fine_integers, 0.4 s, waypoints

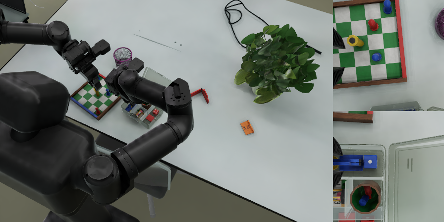R 433 -21 63, 17 -3 -99, -18 -98 0, 20. L 406 131 125, 9 -5 -99, -33 -95 2, 25. Camera -166 -492 1236, 46 23 -86, 44 -90 0
43338,-2096,6334,31028,-2762,2629,2027,40625,13121,12487,30639,-5110,1495,2494

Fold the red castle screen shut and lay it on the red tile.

44921,-4660,12209,31311,-1102,3022,2008,40636,13121,12490,30639,-5095,1491,2474
